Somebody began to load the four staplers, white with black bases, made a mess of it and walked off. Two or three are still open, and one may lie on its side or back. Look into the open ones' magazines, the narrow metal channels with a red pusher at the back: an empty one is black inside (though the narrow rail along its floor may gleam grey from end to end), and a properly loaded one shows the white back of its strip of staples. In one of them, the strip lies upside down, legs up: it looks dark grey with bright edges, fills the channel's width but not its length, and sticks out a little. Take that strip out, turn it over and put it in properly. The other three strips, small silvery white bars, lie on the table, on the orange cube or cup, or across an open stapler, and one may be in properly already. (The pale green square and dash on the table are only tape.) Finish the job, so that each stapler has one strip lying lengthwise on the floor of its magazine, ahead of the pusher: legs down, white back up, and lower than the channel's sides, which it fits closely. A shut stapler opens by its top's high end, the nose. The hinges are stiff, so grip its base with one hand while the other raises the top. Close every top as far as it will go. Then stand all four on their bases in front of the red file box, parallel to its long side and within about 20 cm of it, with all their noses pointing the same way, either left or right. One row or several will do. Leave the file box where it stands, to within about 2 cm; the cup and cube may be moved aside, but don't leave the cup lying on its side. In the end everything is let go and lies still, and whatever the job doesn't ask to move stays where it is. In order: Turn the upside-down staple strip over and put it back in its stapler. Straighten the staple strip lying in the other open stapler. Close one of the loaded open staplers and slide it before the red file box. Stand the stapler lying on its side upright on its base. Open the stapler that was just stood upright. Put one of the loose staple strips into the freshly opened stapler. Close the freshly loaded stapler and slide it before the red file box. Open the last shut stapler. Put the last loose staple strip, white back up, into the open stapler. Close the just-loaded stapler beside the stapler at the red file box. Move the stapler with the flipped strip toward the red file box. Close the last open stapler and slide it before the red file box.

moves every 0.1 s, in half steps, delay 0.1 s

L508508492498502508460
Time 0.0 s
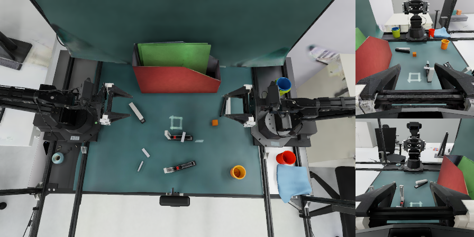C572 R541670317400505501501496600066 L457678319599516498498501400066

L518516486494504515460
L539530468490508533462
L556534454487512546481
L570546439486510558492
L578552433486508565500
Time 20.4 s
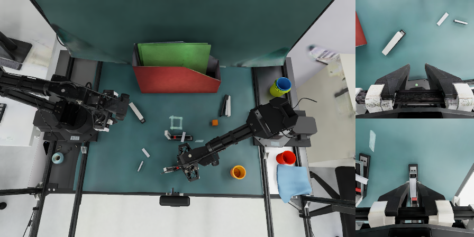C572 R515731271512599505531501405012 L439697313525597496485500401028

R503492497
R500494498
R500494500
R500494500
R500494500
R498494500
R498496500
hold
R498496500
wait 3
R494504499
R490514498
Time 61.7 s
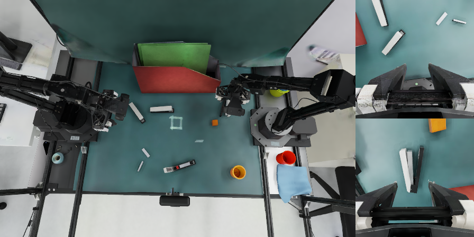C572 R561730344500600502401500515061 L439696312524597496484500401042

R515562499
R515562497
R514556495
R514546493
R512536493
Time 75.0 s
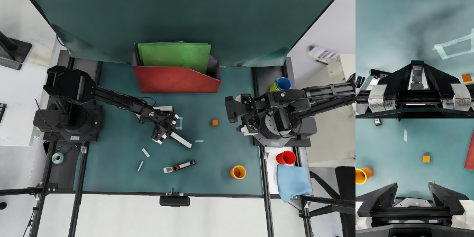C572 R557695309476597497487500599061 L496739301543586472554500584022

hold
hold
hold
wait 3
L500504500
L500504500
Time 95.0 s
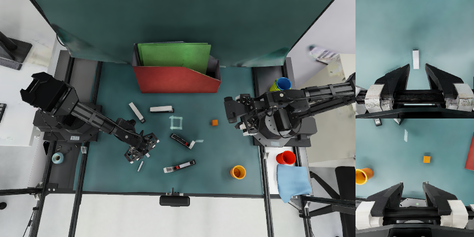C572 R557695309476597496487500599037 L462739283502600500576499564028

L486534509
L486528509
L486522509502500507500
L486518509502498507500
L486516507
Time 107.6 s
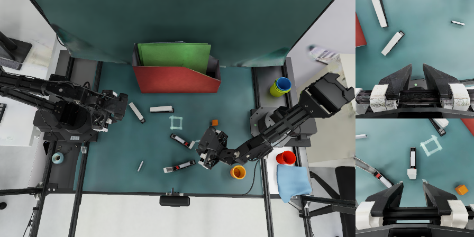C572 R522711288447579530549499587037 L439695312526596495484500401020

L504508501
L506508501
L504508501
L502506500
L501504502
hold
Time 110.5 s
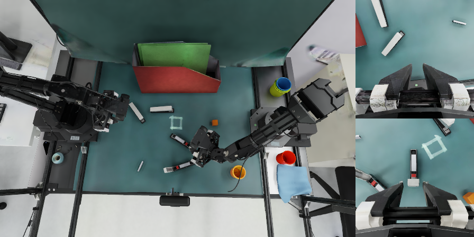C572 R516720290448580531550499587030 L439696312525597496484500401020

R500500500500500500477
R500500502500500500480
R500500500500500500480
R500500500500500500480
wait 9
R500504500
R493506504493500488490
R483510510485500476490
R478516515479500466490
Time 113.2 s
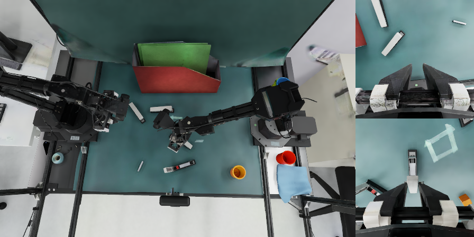C572 R502727299498600501551500586020 L439696312525597496484500401020

R484540508498500493490
R491530504
R493532502
R494530501
R494532501
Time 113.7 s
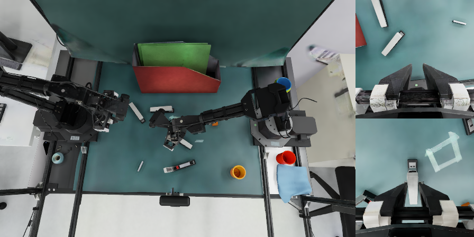C572 R499734301500600500551500586020 L439696312525597496484500401020

R496522499
R496524501
R497528503
R497532503
R497536503
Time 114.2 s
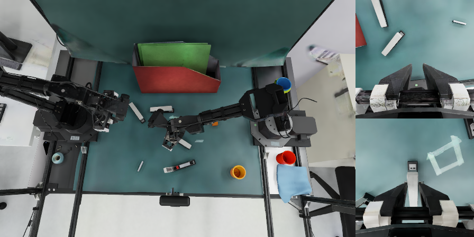C572 R497734301499600500550500586020 L439696312525597496484500401020

R499536506497500495490
R502532507
R502536507499500494490
R505530505
R507528504
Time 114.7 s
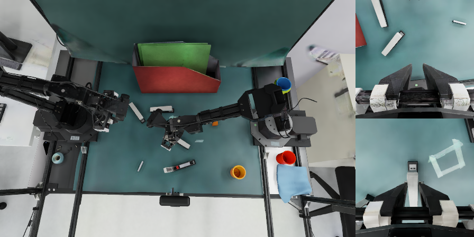C572 R496734301499600499550501587020 L439696312525597496484500401020

R509528506
R509524504
R509524504
R507520504
R509522506
R509520506
R500500500500500500490
hold
R502502500
hold
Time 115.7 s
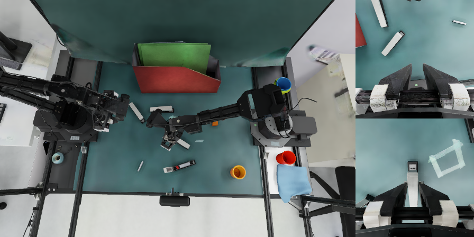C572 R496734301499600499550501587020 L439696312525597496484500401020

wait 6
R502490500
R503482503
R508470508500514500490
R509454513500528502490
R516452527500552502490
R524452537499568504490
R535462543499580504490
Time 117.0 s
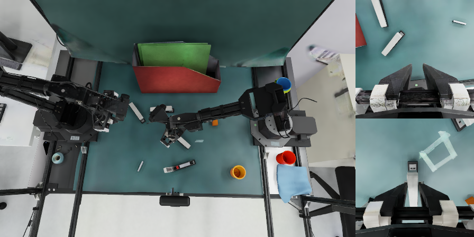C572 R499731305502600500573498569020 L439696312525597496484500401020

R540470547500586502490
R541474545500588502490
R539474544501590504490
R541476543501590504490
R541478543501590504490
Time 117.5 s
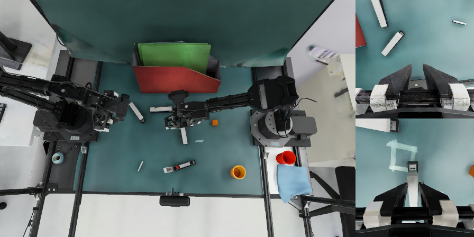C572 R507730315503600500599497511020 L439696312525597496484500401020

R543480545501590502490
R543480545501592502490
R544482546501592502490
R545484544501592502490
R543486545503592503490
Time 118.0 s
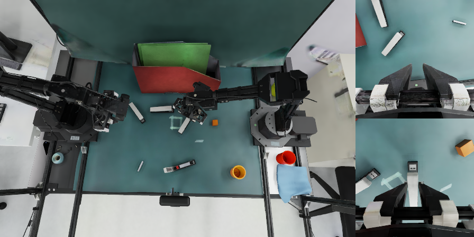C572 R516728326503600500576498435020 L439696312525597496484500401020

R545486544503592503490
R545490542501590504490
R543492543501588504490
R536502531501570502490
R531512524501554502490
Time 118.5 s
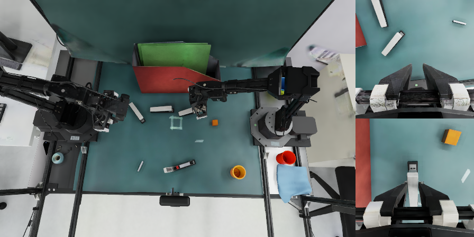C572 R524728336502600501516501401020 L439696312525597496484500401020

R520522509500530502490
R514526503500514502490
R509524496
R512524495
R512518495
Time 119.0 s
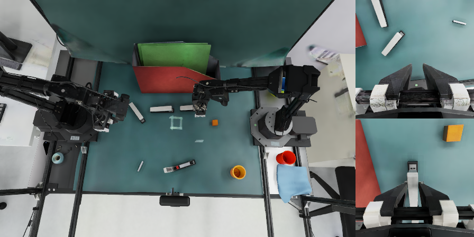C572 R525733338499600502503502400020 L439696312525597496484500401020

R512514495
R512510495
R512508493
R512506493
R512508493
R512506493
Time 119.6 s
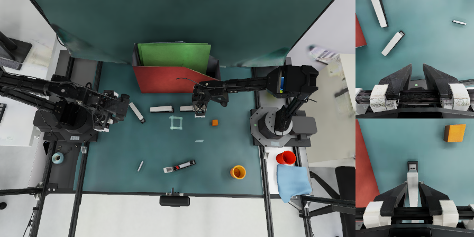C572 R525734338500600502503502400020 L439696312525597496484500401020

R507502496
R505502495
R507502498
R505502497
R505502497
R503502497
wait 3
R502500499500500498522 L503508505500506502523
R500500498500500500522 L507516512501512502523
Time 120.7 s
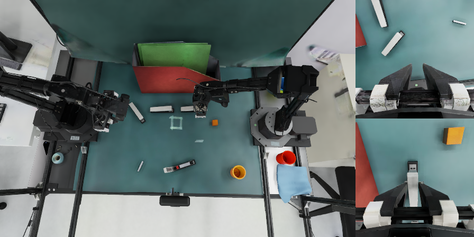C572 R526734338501600502502502400023 L439697312525597495482500402029

R502500499500500500518 L516536527502528507513
R496496501 L523554534502540509500
R494492501 L528568544500548508500
R496488501 L532574547496554507500
R494472501 L534576547495556503500
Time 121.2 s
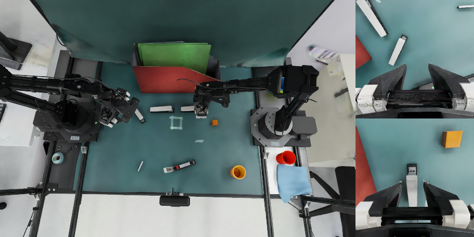C572 R527735337502600501502501400041 L444706319518598491454500411042

R494458501500498502500 L534574547494556499500
R495442497501484504500 L531570542493554494500
R499436494501468504500 L527564540493550494500
R506438483501444506500 L520548528493536494500
R512442476501428506500 L516532520496524493500
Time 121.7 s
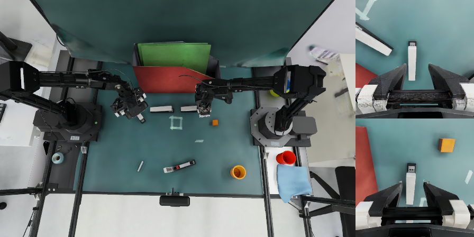C572 R529726336503600501520500402041 L451724329511597479419497442042

R522452470501416506500 L514510510498512493500
R530460468501410504500 L512500503499504496500
R532462469501406504500 L506494499
R532462469501406504500 L508490500
R535464467501406504500 L506490499
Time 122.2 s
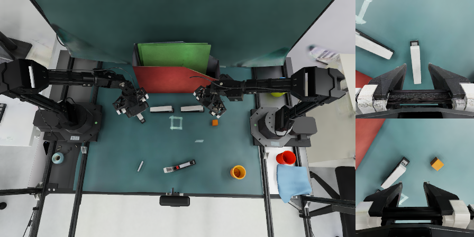C572 R535717330499600501579501439041 L452726330511597477416497446042

R533464467502406507500 L506490499
R533466467504404507500 L506492499
R533466467504404507500 L504494501
R532466469506404510500 L502494500
R532468469508404510500
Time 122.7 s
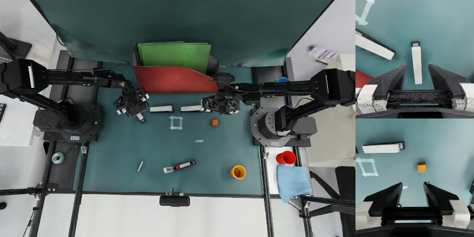C572 R543710323494600500599506511041 L453725330512597477416498446042

R530468468508402510500
R530466468510402511500
R530466468512402511500
R530468468512402511500
R528468468513400513500
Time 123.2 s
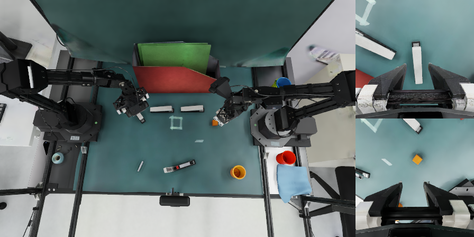C572 R550703316486599499562509578041 L453725330513597477416498446042

R528468470515402514500
R526472469515408514500
R524474471515414514500
R517482480512438511500
R510486486508456508500
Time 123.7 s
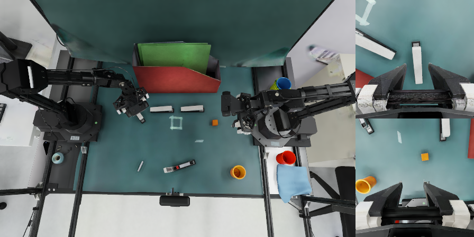C572 R556697310478597497502503600041 L453725330513597477416498446042

R501494494505478503500
R497500497502490500500
R495502497
R494502499
R494502499
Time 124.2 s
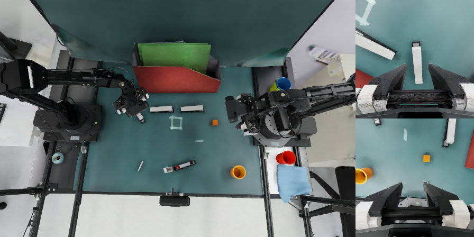C572 R558695309476597497488500599041 L453725330513597477416498446042

R494500499
R494502499
R494500499
R496500499
R496498499
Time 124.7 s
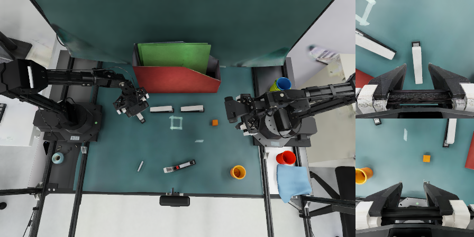C572 R557696309476597497487500599041 L453725330513597477416498446042

R498496500
hold
L500510498500498500500
L502520500500494500500
L501538496500492500500
L496554493500490502500
L495556488499494504500
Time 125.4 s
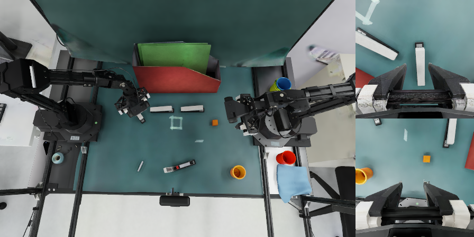C572 R557696309476597497487500599041 L455729331516596479418501443042

L496552485497496505500
L494540484
L493532486
L491520487
L489516487
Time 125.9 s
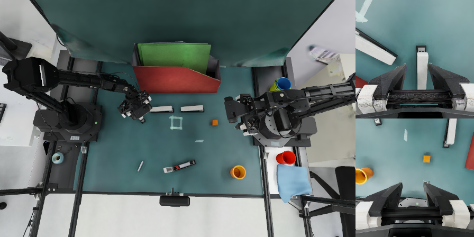C572 R557695309476597497487500599041 L456735331516596479419500441042

L488512489
L488512489
L488512489
L486510488
L492506492
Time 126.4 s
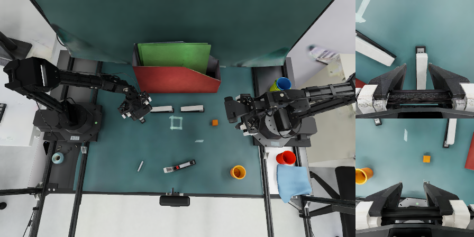C572 R557695309476597497487500599041 L455736330515596478419499441042

L495504497
L496502499
hold
hold
hold
L500500500502500500460
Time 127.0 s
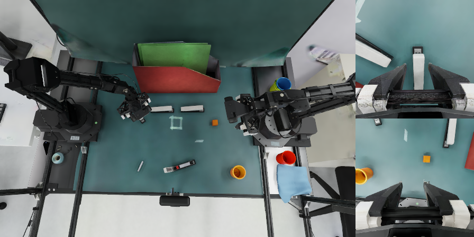C572 R557695309476597497487500599041 L454736329514596478419498442042

L500500500500500500460
L502500500500500498473
L500500500500498500482
L500500500500500500482
L500500500500500500482
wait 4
L500492500
L500484498
L517470490502498500490
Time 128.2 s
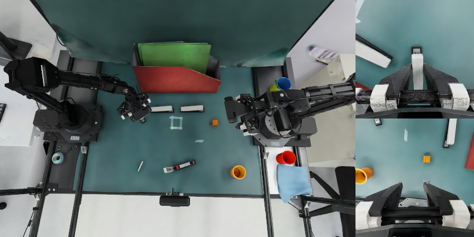C572 R557695309476597497487500599041 L454736329514597478419498442019

L536462480502494500490
L572460460504490499490
L596464445504484499490
L615472431505478497490
L623478425503474497490
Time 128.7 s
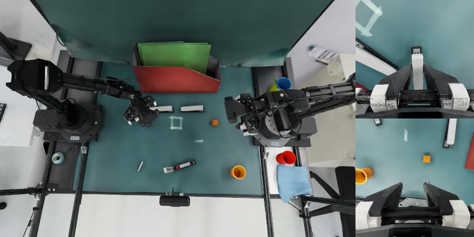C572 R557695309476597497487500599041 L464731321512597481426496433019

L621484426502470492490
L618486430502468490490
L600496446500474490490
L580502458498480489490
L553510478500488492490
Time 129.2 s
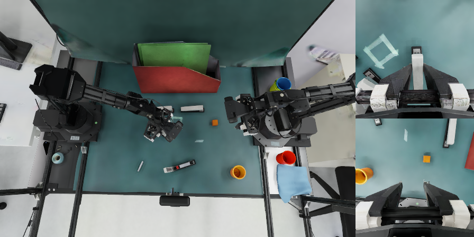C572 R557695309476597497487500599041 L485733306517597485444497417019

L537510491500494492490
L524506495500500492490
L521500499500500492490
L517500498499500494490
L513500499
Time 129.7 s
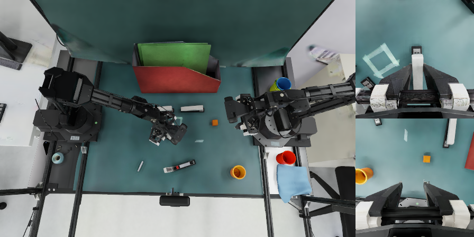C572 R557695309476597497487500599041 L488736304519597485447498415019

L511498498
L508500500
L508500500
L508500500
L508498502
L508500500
L508500500
L508500500
R490508498507504498500 L508500500
R481516495512508495500 L508500500
R459530490526514496500 L508500500
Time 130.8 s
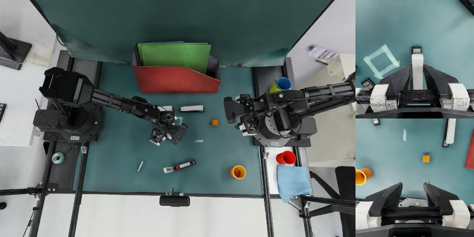C572 R556696309477597499489499599041 L489736304520597485447498415019

R441542488537522501500 L508500500
R426552484547526511500 L508500500
R415556484551526521500 L508500500
R410556482550524533500 L508500500
R409556484546522540500 L508500500
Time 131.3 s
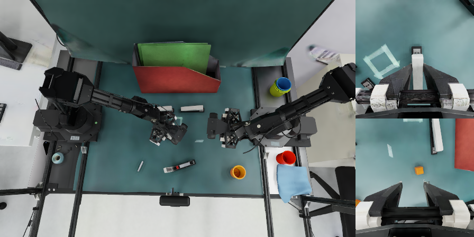C572 R541709305475590536514467593041 L489736304520597485447498415019

R407554484538516548500 L508500500
R407554484530512555500 L508500500
R408554482519508558500 L508500500
R408552480511504558500 L508500500
R409550478500500560500 L508500500
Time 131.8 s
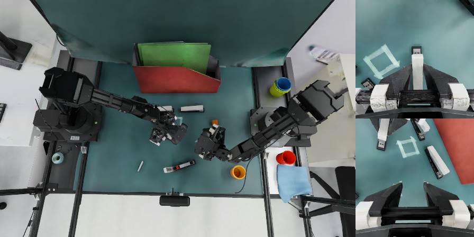C572 R521724301450566556543462582041 L489736304520597485447498415019

R409550478490498559500 L508498500
R413546477481494553500 L508500500
R419542478477494546500 L508500500
R439528489481496535500 L508498500
R454514495486496525500 L508500500
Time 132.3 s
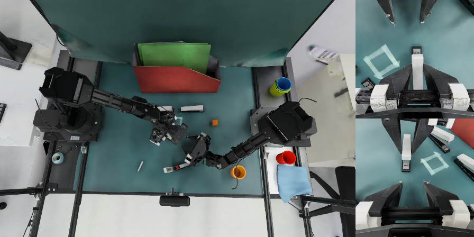C572 R505737296429552548551492585041 L489736304520597485447498415019

R473496500492498515500 L508500500
R487488501498498508500 L508500500
R495484503 L508500500
R495484503 L508500500
R497484505 L508498500
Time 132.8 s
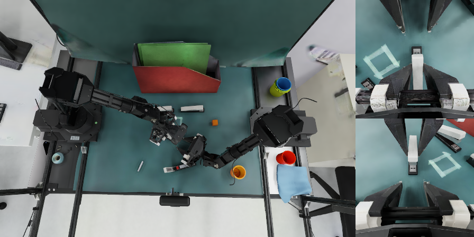C572 R502739295426550545550497586041 L489736304520597485447498415019

R497486505 L508500500
R497486505 L508500500
R499486504 L508498500
R499488504 L508500500
R500490502 L508500500
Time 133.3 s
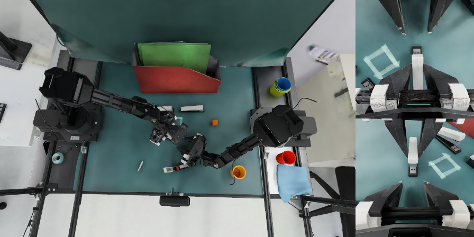C572 R501737295425549545550498586041 L489736304520597485447498415019

R501496502 L508500502
L506500499
L508500500
L508500502
L508500500
R493504504 L508500500
R484510508 L508500502
R467520519 L508500502
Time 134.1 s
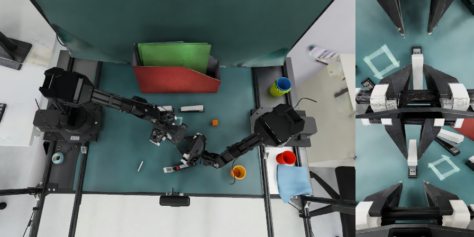C572 R501737296425548545550498586041 L489736304520597485447498415019

R456528522 L508498502
R456534522 L508500500
R458532519 L508500500
R469526511 L508500500
R476520505 L508500500
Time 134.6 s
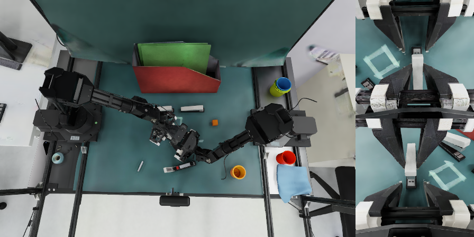C572 R494740301425548545551498586041 L489736304520597485447498415019

R485516501 L508500500
R491512496 L508500500
R495512497 L508498500
R497512497 L508498502
R497512497 L508500500
R497510497 L508500500
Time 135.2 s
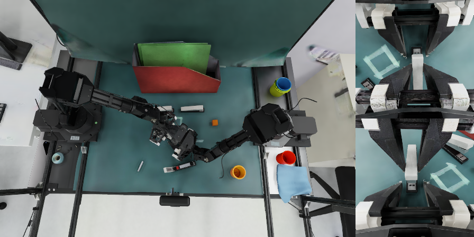C572 R491741302425548545551499586041 L489736304520597485447498415019

R499512498 L508498500
R500512500 L508500500
R502510500 L508498500
R502512499500502498460 L508500500
R502508500500502498460 L508500500
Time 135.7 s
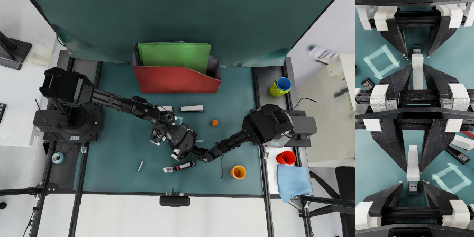C572 R491741301424547545551499586034 L489736304520597485447498415019

R506510501501500496473 L508500500
R504510499501500496478 L508500502
R504510499501500496478 L508498502
R504510499501498496478 L508498502
R504510499 L508498502
R504510499 L508498502
R504510499 L508498502
R504508499 L508500502
R504510499 L508500502
R504510499 L508498500
R504510499 L508500502
R504510499 L508498502
R504510499 L505492503
R504510499 L503482505499502494490
R504510499 L493464513497502489490
R504510499 L484446517494502484490
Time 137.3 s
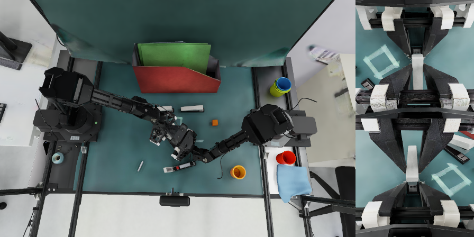C572 R490741302424547546552500586023 L489736304522596484447498416019

R507510498 L471436526492502482490
R507510496 L462436528492502482490
R508510494 L453446534490500483490
R508510494 L447458541490498483490
R508510494 L444474542490498483490
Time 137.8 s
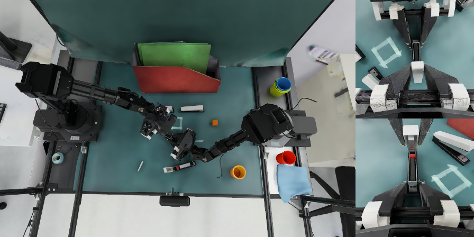C572 R490741302424547546551499586023 L481725309533591476444499417019

R508510494 L444486542492496484490
R508510494 L457494535493496488490
R508508494 L466502531496494493490
R509512496 L481504520
R508510494 L490502514
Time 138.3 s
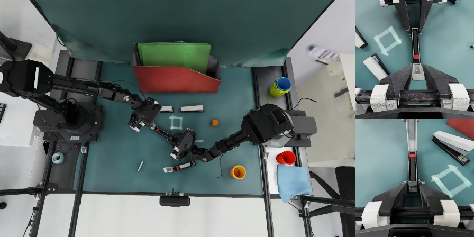C572 R490741302424547546551499586023 L473723314542587472445500417019

R510510494 L495502511
R508508494 L495502511
R508510494 L495502511
R510510494 L496502509
R510512494 L501500506
